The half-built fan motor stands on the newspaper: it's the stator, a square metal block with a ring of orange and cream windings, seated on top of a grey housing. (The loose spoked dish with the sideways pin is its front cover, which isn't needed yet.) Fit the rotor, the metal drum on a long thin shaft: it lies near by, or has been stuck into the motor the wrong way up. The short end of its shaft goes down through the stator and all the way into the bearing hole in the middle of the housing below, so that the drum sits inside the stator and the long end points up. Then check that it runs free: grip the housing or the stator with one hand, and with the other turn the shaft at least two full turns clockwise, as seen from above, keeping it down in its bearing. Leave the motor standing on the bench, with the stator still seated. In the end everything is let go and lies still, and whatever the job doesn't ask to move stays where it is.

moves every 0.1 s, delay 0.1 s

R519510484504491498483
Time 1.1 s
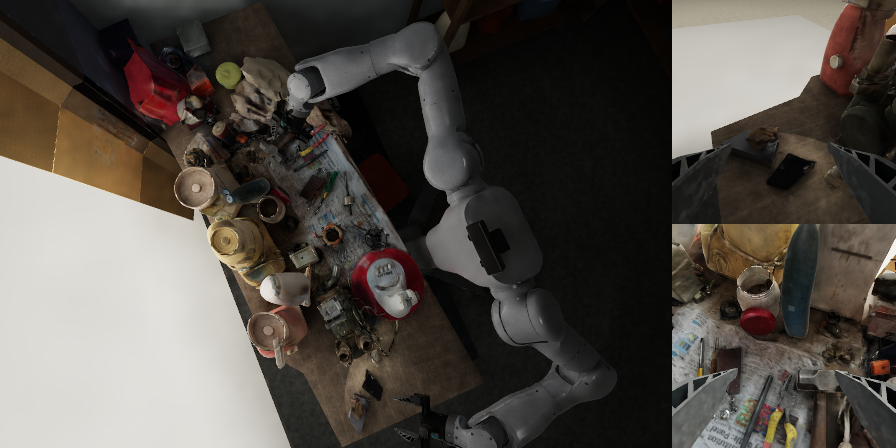C583 R457791347463583457421497561082e551706379 L543792141419558501501500600083e660749183

R538519467509481497483
R548523459510477496491
R548523460510478496500
R547524465509480496500
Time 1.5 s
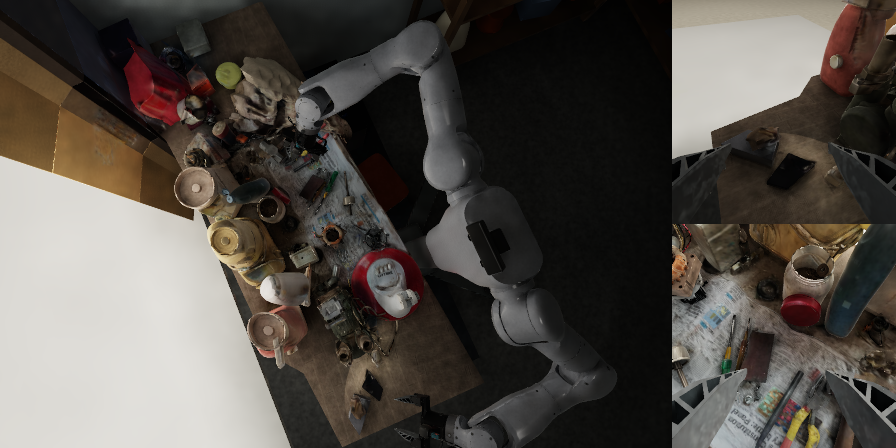C583 R471799335478589461408494539066e551705379 L543792141419558501501500600083e660749183

R547524467508480496500
R546525473507483496500
R544524475506485497500
R545525479506486497500
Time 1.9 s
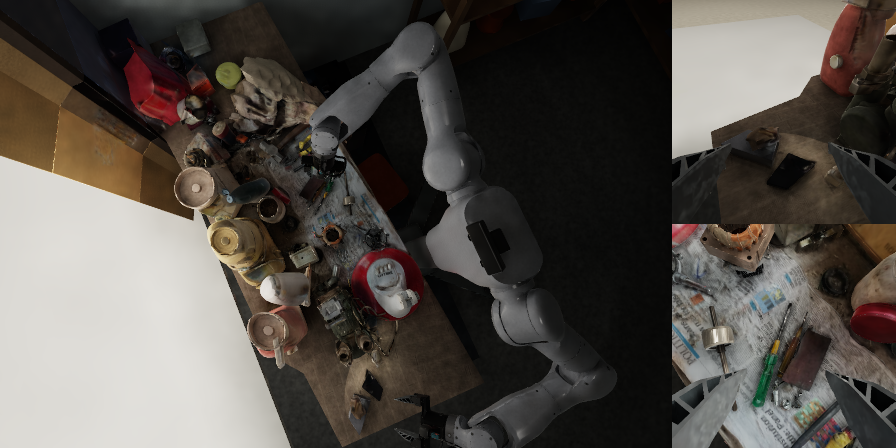C583 R491810323492595469401495511066e549706379 L543792141419558501501500600083e660749183

R546526479506486496500
R547526481506486496500
R547526480505485497500
R530516487503491497500
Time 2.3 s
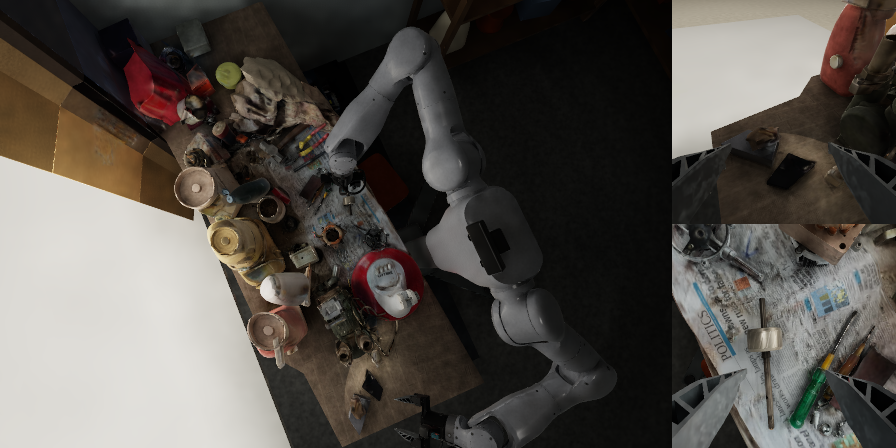C583 R506819317500597477400498493066e547709378 L543792141419558501501500600083e660749183

R512505493500498498500
hold
hold
hold
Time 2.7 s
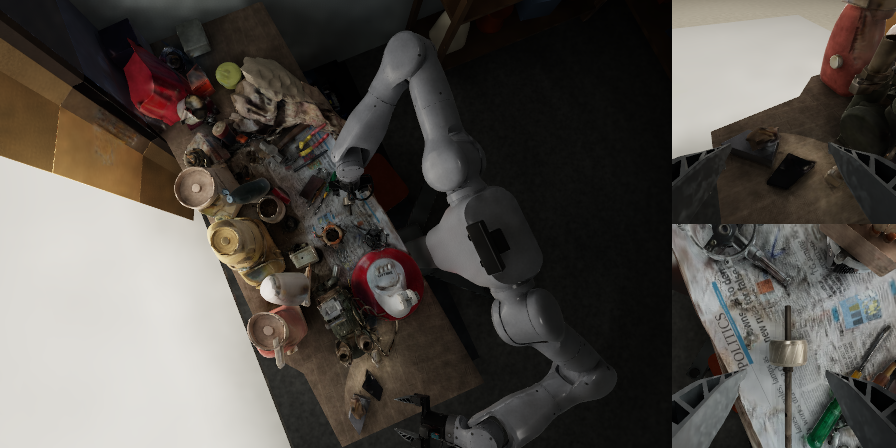C583 R511822314503598478401500488066e544712378 L543792141419558501501500600083e660749183

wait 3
R500515497502499500500
R499531494504498500500
R502531492503498499500
R503525492
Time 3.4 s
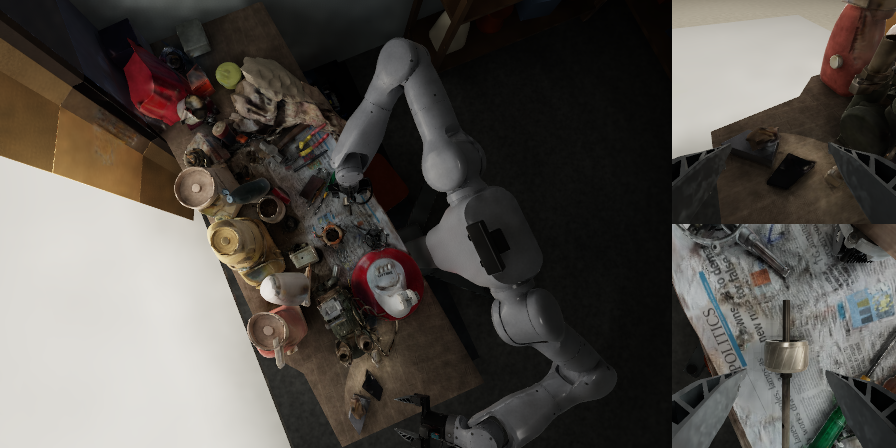C583 R511829313503598482401500487066e541716377 L543792141419558501501500600083e660749183

R501521494
R501520496
R501512497500500499460
R501505499500500499460
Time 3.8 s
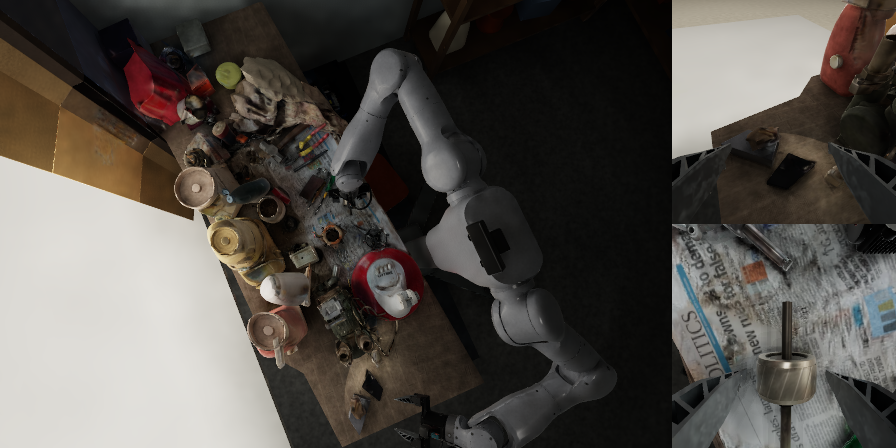C583 R511837311503598483401501486059e538723375 L543792141419558501501500600083e660749183

R500501499500500500460
R500501500500500500460
R500501500500500500460
R500501500500500500460
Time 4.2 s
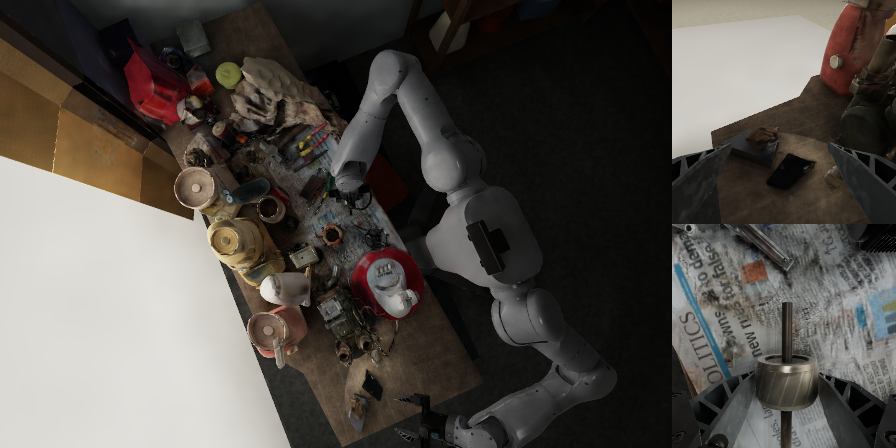C583 R511837311504598482401501486044e538723374 L543792141419558501501500600083e660749183

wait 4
R499494498
R498487497
R490479489499498501490
R483475483499496503490
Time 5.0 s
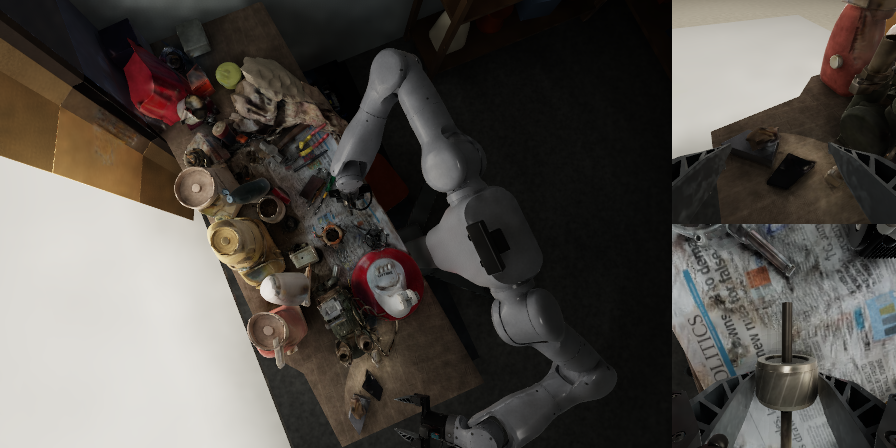C583 R511833310505598483401502486044e538722375 L543792141419558501501500600083e660749183

R486474485495484510490
R494474488492473514490
R500474497493471515490 L491481517499508498460
R501474498493472515490 L482462533499517496460
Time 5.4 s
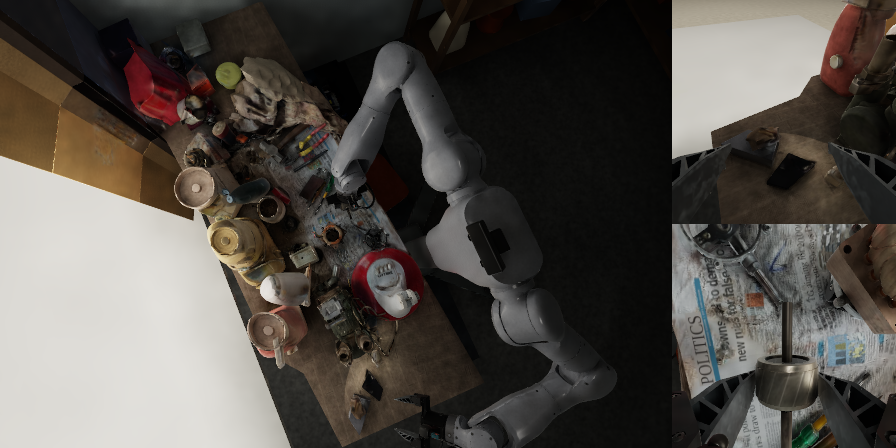C583 R507823304494596473413482455044e542716377 L542790143420560504504499600069e658747180

R501474499493472515490 L476452539498521496466
R500475499493472516490 L476454538497520496484
R499475498494473518490 L476458541497520496494
R500475497494474518490 L477462544497521496500
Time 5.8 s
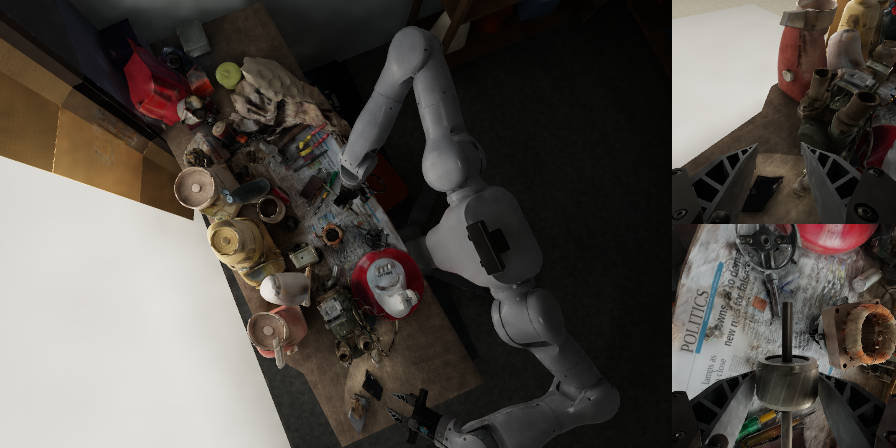C583 R507814302487591460441460429044e548706378 L534774158427564523530499596036e653739170

R500475494494475520490 L479471547495522494500
R498475494494476521490 L480478549492522492500
R499476492494476521490 L481488554490523491500
R497478492494476522490 L482494556489523491500
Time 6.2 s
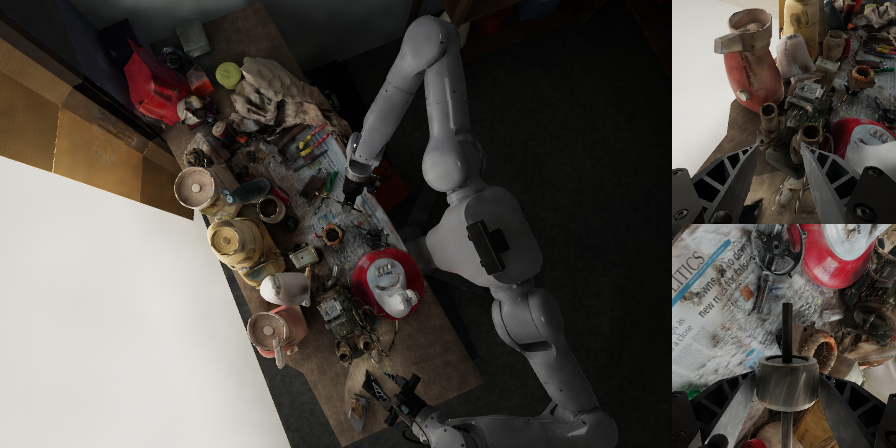C583 R507803299479581445487442420044e555697378 L526763178443572538557502582035e638724158

R497480489494477524490 L483498558489523490500
R495482488494479525490 L483500558489523490500
R494486486494480525490 L483503557489523490500
R492488485493480526490 L482503557489523491500
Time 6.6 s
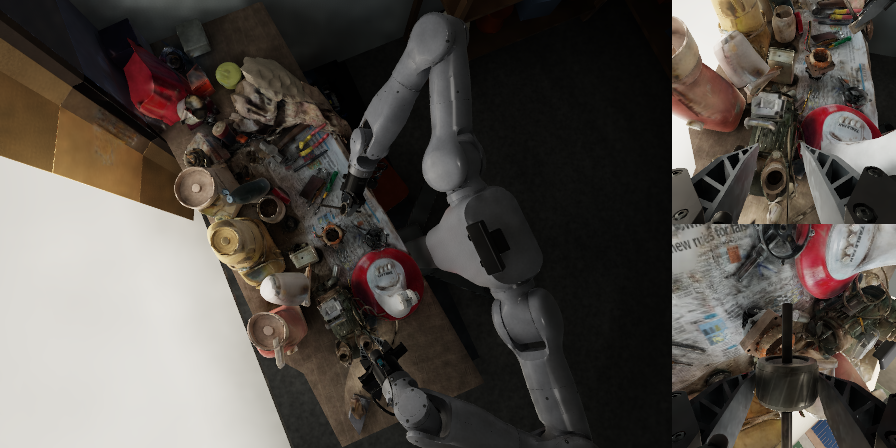C583 R506795293473566430536440429044e557695378 L519761202467584542580502559035e614700153

R492492483493481526490 L482504559487520492500
R492496482493482527490 L482505560487516493500
R491500479493483528490 L482506561486513495500
R491504478492484528490 L481506562485512496500
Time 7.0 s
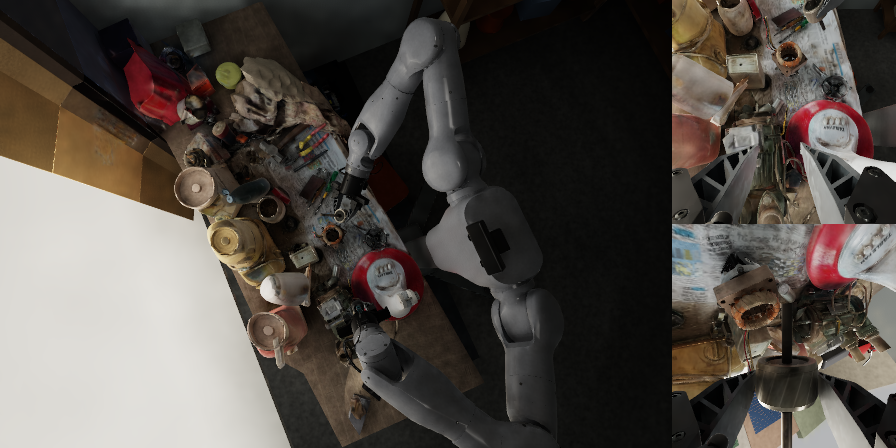C583 R501791286471545416579462453044e551703378 L511763228487594530593501536035e580682167

R489508476492485528490 L482507563486512496500e438475567
R488513476492487529490 L481508563486511496500e445478578
R490517479492490522490 L480508559484511497500
R493522483494492515490 L482508560485511496500
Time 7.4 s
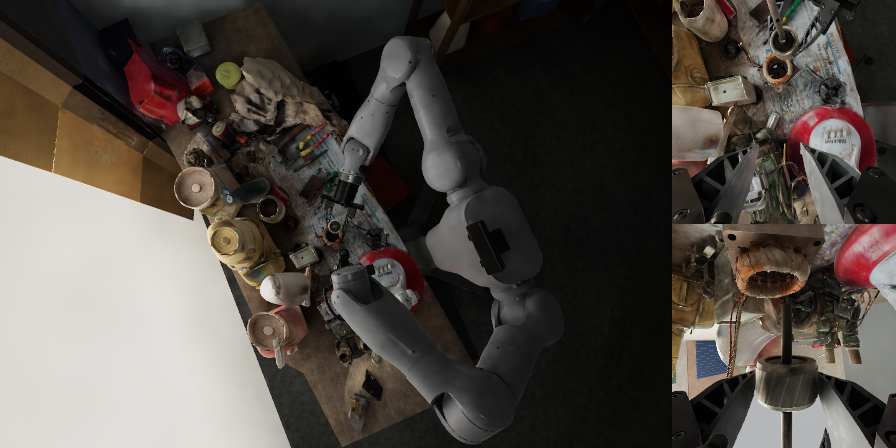C583 R497795278474527407595491471044e543715377 L504765250496599514597501522035e560675191

R495525490497496508490 L484509555489508497500
R498527495 L486512550493505499500e484508570
R500516497 L489513542497502500500e490510553
R500505498 L490514534
